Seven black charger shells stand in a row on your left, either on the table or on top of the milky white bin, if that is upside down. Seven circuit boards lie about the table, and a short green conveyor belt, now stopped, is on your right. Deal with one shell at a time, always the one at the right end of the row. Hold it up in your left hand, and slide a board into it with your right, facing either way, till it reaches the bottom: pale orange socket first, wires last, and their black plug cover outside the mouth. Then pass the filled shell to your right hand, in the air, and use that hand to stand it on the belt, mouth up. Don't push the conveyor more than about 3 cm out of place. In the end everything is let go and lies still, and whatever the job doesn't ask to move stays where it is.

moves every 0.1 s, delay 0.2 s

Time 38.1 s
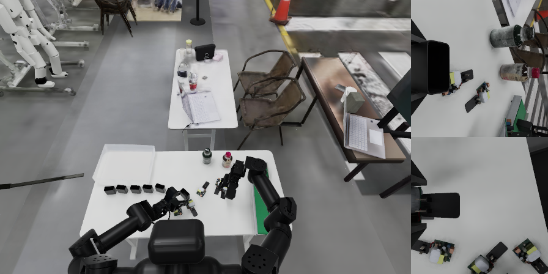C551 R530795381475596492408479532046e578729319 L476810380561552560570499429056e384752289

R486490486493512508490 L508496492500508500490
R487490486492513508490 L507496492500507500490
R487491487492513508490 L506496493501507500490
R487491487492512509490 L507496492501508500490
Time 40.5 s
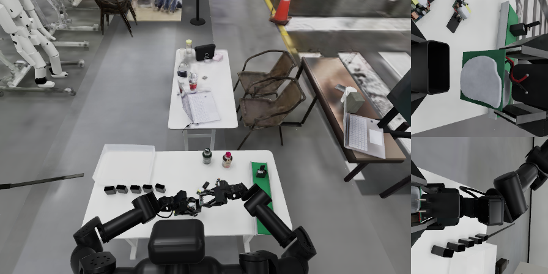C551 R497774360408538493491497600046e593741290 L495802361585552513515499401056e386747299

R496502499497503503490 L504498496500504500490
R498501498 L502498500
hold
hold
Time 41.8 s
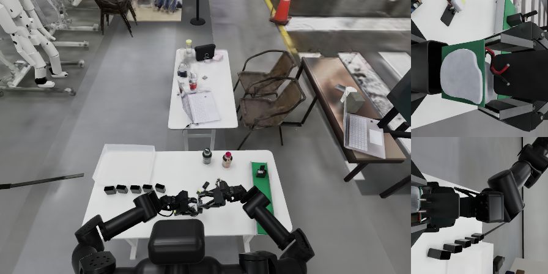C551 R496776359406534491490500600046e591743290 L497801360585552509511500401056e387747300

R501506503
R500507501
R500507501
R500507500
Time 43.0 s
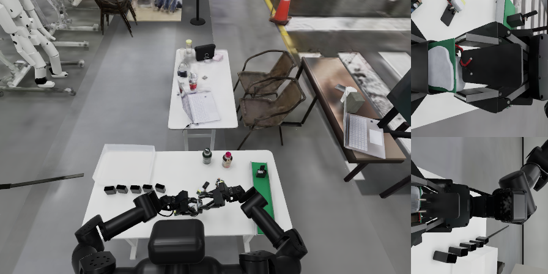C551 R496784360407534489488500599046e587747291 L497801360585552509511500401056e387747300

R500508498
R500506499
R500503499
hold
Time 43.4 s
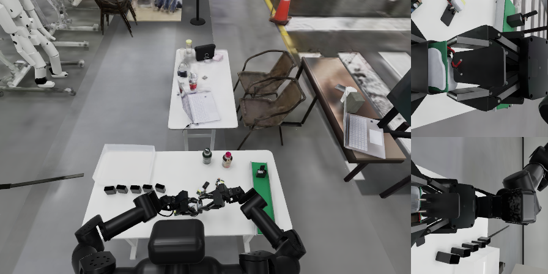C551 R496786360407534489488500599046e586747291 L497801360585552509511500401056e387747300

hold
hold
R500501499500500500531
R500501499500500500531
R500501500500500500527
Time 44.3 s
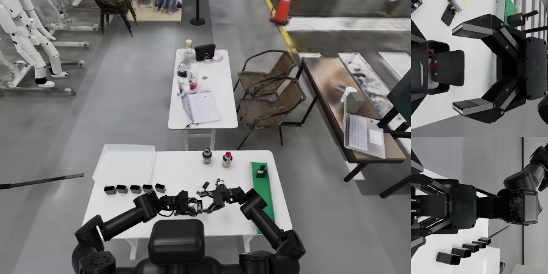C551 R496787360407534489488500599075e586747291 L496802360585552509511500401056e387747300

hold
R500500500501500496500
R499500501501500492500
R499500502501500488500
R499502503502500484500
R498503502502500483500
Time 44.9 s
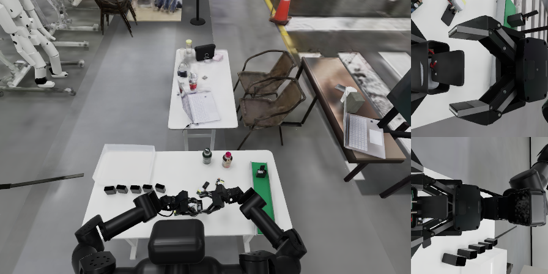C551 R496789359411543489488501599075e587746292 L496802360585552509511500401056e387747300

R498503502502500484500
R499500501502500491500
R499500501502500491500
R500505502501500486500
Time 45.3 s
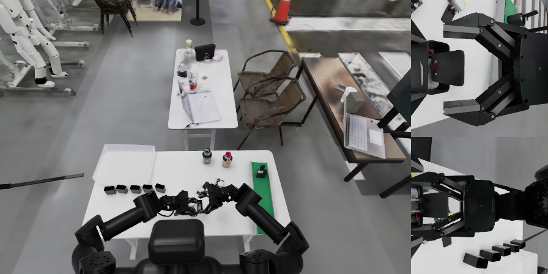C551 R495791359421561491489501599075e589742296 L496802360585552509511500401056e387747300

R498500502501499490500
R496499502501499491500
R498504501501500488500
R496500501502500493500
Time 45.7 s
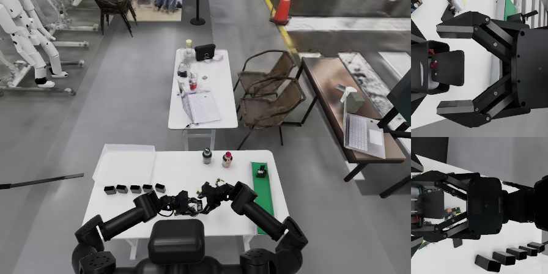C551 R496794360433573492490502599075e588741299 L496802360585552509511500401056e387747300

R497497501
R500498502
R500498502
R501498502
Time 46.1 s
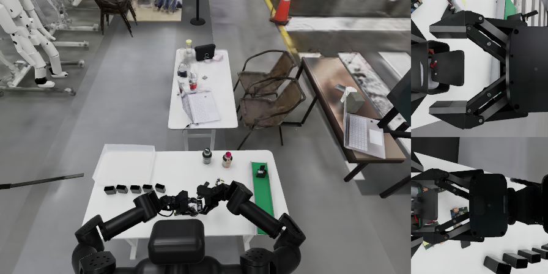C551 R494794359437577493490501599075e587740301 L496802360585552509511500401056e387747300

R501498502
R501498501
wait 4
R500500501500500500460
R500500500500500500460
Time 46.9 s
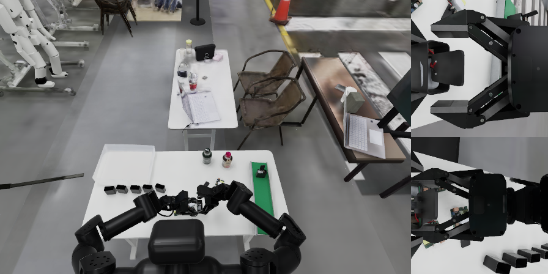C551 R495794360437578493490501599075e587740301 L496802360585552509511500401056e387747300

R500500500500500500460
R499500499499500500460
R499500499499500500460
R499500499500500500460
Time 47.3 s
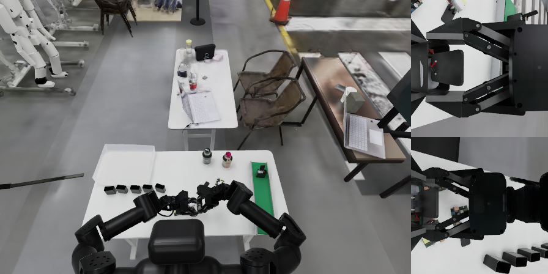C551 R495794360437578493490501600055e587740301 L496802360585552509511500401056e387747300

R499501500
R499501500
R499500500
R499500500
R500500499 L499500500500500500515
R500500499 L498499500500500500515
R504500500 L492495499500500500514
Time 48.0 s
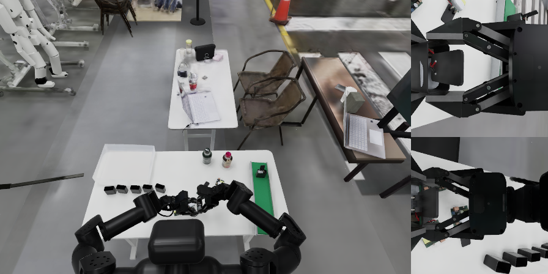C551 R495794360437578493490501600055e587740301 L496802360585552509511500401056e387747300

R508500501 L485493499500500500505
R518500503499503499490 L478493501500497500500
R525499506499505499490 L475493503500495500500
R532499510500509499490 L476497504499492501500
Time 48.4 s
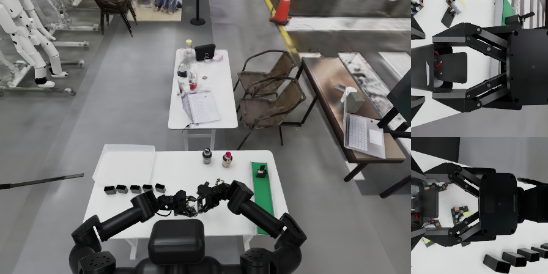C551 R497793360437578493491501600055e589739300 L492798360585551511512501401070e383745299

R534500512501513500490 L479500505499490501500
R536501513500515500490 L481503506499489500500
R535502513499516499490 L482506508499487500500
R535501515500517499490 L482507508498486501500
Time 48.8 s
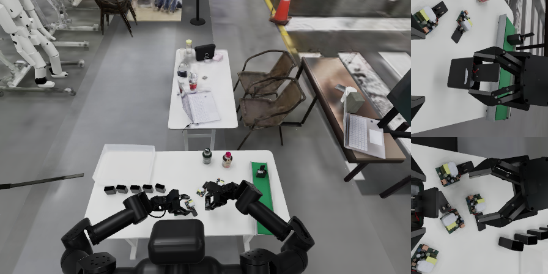C551 R509793366437577504507501600055e593737296 L484796363583551523525501403070e378743294

R535501514500517499490 L483507507498486500500
R536501514500517499490 L483507509499486500500
R535501514500516499490 L483508508499486500500
R535501514500516499490 L483507508499487500500
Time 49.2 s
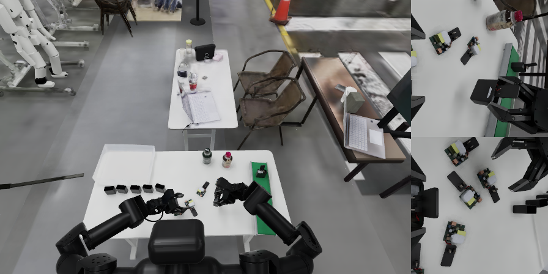C551 R522793373440578519532501595055e597735291 L477798368577551539545501411070e375744290

R536501514500517499490 L483508507498487501500
R536501514500517500490 L483508508498486501500
R536501514500517500490 L484507508499486500500e501508486
R537502514499517499490 L483508508499486500500e502509486
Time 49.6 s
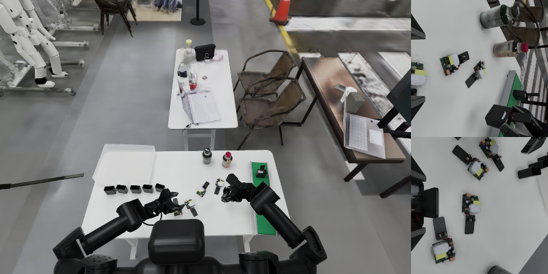C551 R535793379447578533553501585055e599735287 L470800372567551554563501422070e374745285

R535501514500517499490 L485508507498486500500
R534500515500517500490e494510495 L485507507498486500500
R534501514500517500490e493511497 L486507508499486499500
R534501515500517500490 L486507507499487499500
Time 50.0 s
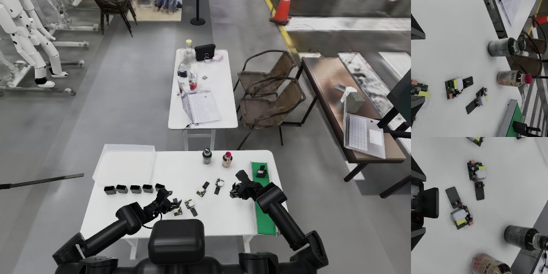C551 R549794386457579544572501569055e599737285 L463802377554551567578501437070e375748282

R533500514500516500490 L485508508499487500500
R534500515500517500490 L484508509499486500500
R534500515500517500490 L485508508499486500500
R534499516500517500490 L484508508499486500500
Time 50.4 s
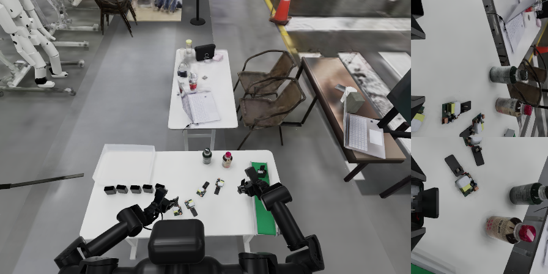C551 R564795393471579554588500547055e595741285 L456803381537551578590501456070e378751279

R534496518501517500490 L485508509499486499500
R533496518501517500490 L485508509498486499500
R533497517501517500490 L485508509498486500500
R533498517501517501490 L485507509499486500500
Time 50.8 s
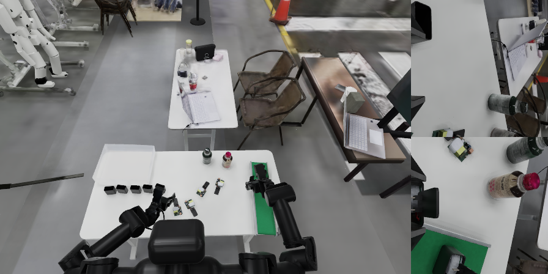C551 R576796399484580558596500527055e591744288 L450805385523551583596500474070e381754278

R532500516501516500490 L486508508499486499500e516512494
R520499511501510500490 L491507504499492499500
R516500509501508501490 L492506503499493500500
R519502509501510500490 L490506504499492501500
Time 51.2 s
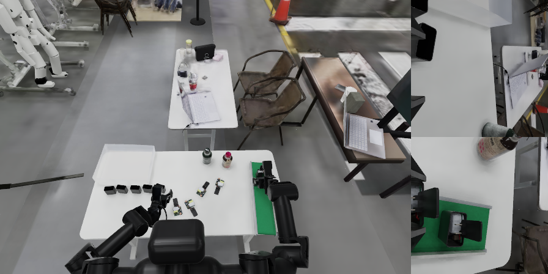C551 R586797404496579561600500507055e586747292 L444806388508551586600499491070e386758277

R519503509501510500490 L493505504499493500500
R513501508501506500490 L494505503499495500500
R509503505501503500490 L494505503499495500500
R505504503 L494505503499494500500
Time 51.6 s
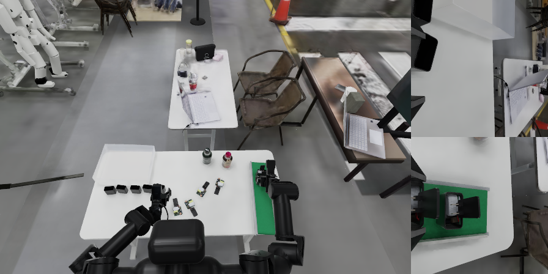C551 R592799407503579561600500496055e583748294 L441807390499551586600500501070e389760277

R502506501 L495504503500495499500
R502507501 L495504502500496499500
R502508500 L494505502499496500500
R502508500 L495505502499495500500
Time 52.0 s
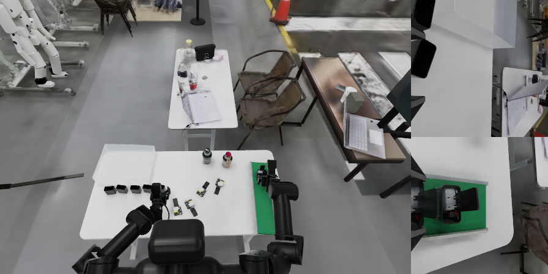C551 R593801408503579561600500495055e583748295 L439808392493551586600500508070e391761277

R502507500 L496504502499496500500
R501504499 L498503501
L499502500
L500502499
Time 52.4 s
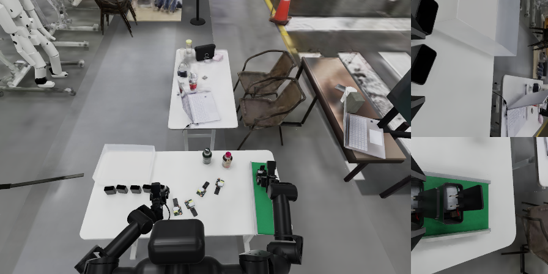C551 R593804408503579561600500495055e582749295 L437808393489551585599500513070e393762278

L500502499
L500502499
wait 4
R501500500500500500518
R501499500500500500518
R501494497500500500516
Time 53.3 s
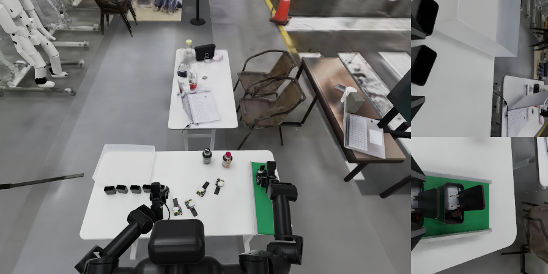C551 R593804408503579561600500495056e582749295 L437809393489552585599500513070e393762278

R500490494500500500505
R500485489
R499482484
R497484481499497498500
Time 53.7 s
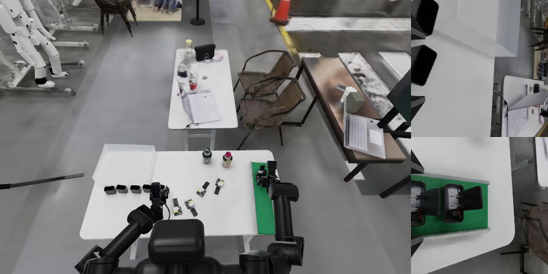C551 R593800406503579561600500495072e584749293 L437809393489552585599500513070e393762278

R494489481499494496500
R490497484499490494500
R487503486498487493500
R485507488497484491500
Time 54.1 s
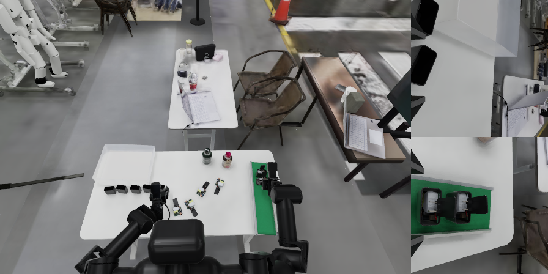C551 R591794398501579561600494505072e589747287 L437809393489552585599500513070e393762278

R484508491497483490500e521480493
R484508491496483490500e520479496
R485509491496483490500
R484506495497482490500
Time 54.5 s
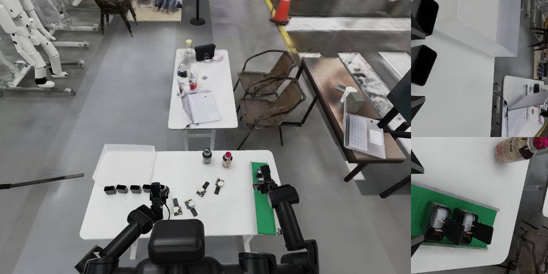C551 R585797395498581559595483526072e595742284 L437809393489552585599500513070e393762278

R483505497498482490500
R483505500498483491500
R483506501497483491500
R484504504498482490500
